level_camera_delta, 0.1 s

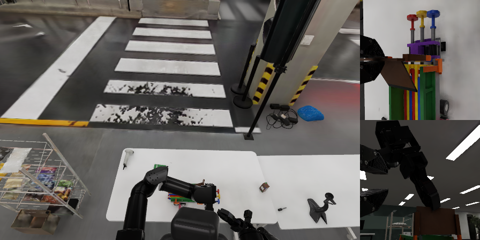R 290 1184 366, -80 -39 45, -37 92 14, 25. L 204 1196 518, 1 87 50, -100 -1 2, 5. Camera 1398, 2 72 69, 100 -3 0

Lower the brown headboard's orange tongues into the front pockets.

R500500500500500500501 L496504501501499500495
